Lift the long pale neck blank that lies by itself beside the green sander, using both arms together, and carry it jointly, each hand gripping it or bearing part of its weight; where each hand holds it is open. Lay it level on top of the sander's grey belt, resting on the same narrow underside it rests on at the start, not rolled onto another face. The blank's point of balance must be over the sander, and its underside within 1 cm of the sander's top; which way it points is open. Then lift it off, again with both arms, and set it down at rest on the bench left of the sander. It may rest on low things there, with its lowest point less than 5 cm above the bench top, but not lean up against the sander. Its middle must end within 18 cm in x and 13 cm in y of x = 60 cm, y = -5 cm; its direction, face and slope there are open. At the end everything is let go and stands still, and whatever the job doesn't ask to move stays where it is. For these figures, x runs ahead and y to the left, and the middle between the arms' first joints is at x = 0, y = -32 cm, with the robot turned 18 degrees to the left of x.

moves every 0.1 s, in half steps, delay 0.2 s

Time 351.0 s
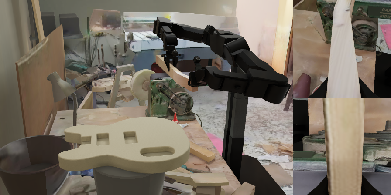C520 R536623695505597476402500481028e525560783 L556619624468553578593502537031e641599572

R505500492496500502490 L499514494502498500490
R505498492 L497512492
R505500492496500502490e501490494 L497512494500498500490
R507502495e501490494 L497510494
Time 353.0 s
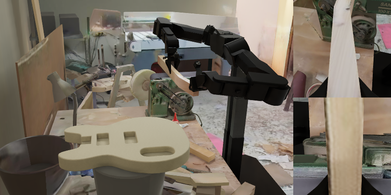C520 R538626694505596474402500482030e524560782 L557624624470553579594500535032e641602572

R498500504502500500510 L489490495502494504508
R496500504 L490490497502496504500
L494490497
L496492498
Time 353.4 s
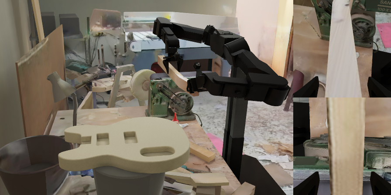C520 R539625693505596474402500481061e524560781 L558626624471554579594499535061e642602572

L498496500
hold
hold
hold
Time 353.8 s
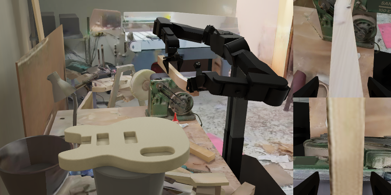C520 R539626693505596474402500482061e524560781 L557625624470553579593500536061e642603572

R500500500500500500460 L500500500500500500460
R500500500500500500460 L500498500500500500460
R500500500500500500460 L500498500500500500460
R500500500500500500473 L500500500500500500470
R500500500500500500473 L500500500500500500470
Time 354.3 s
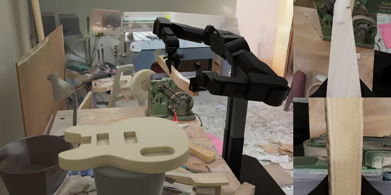C520 R538625693504596474402500482028e524560781 L557625624470553579593500536030e642603573

R500500500500500500473 L500500500500500500470
R496478500 L496478500
R492456501500498502490 L494456499500498502490
R458430497495492511490 L478432502495494511490
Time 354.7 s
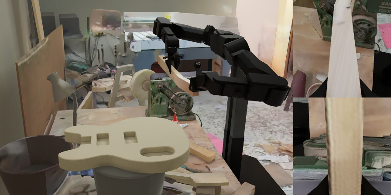C520 R538625693505597474402500482028e525560781 L557625624470553579593500536031e641602572

R432420497492488517490 L463428504492490515490
R422438495490488519490 L461450508492488517490
R422454494490488519490 L459466508490488519490
R434468497492490515490 L465482510492490515490
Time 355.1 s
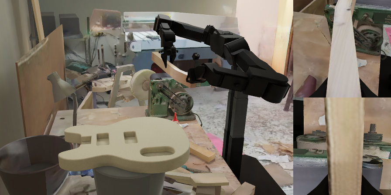C520 R529616693500596473403494476028e526555783 L552613625461551576591507542030e640599571

R434478499492490515490 L465492510493490513490
R430482498492488517490 L460496512490488515490
R436486497492490515490 L465500510493490513490
R436496497493490513490 L464510512493490513490
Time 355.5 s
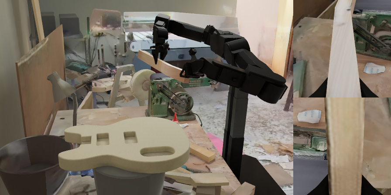C520 R514611693491594468407480469028e527555785 L544608627448549570585520549030e638599571

R432504497492488515490 L460520514493488513490
R436504497493488513490 L464520512495490511490
R438510497493490511490 L464528512495490511490
R434516497493490513490 L462538512493488511490
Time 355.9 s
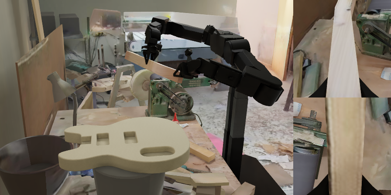C520 R501613693484591462413469462028e526559785 L536610629437546563578532554030e634603571

R440520499493490511490 L464540514495488510490
R446528498493492509490e488552497 L466546512495490510490
R446532498493492511490e488554497 L468552513495490510490
R450538499493492509490 L471554511495490508490
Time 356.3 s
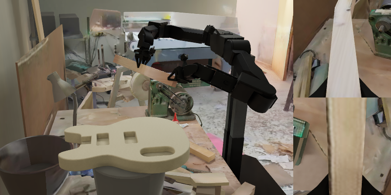C520 R489618693479588457420460456028e524566783 L528617633429542556570541559030e630613573

R456542499493494507490 L473558511495490506490
R456542497493494507490 L475560511495490506490
R460546500495494506490 L477564512496492504490
R462550498495492506490 L481568510498490504490
